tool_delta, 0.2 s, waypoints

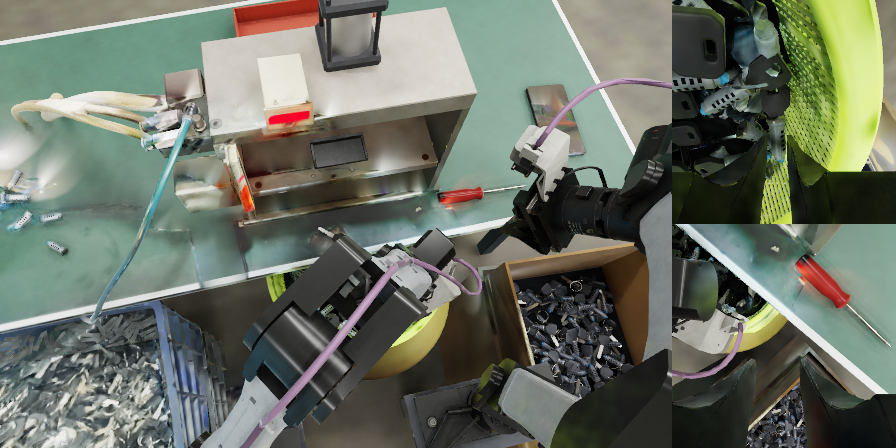R 251 594 240, -56 71 43, 61 1 79, 32. L 77 824 119, 10 99 -10, 47 -14 -87, 15. Camera 729, 0 93 36, 100 0 0

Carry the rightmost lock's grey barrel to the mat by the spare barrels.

R500500500500500500501 L493500503499497499499
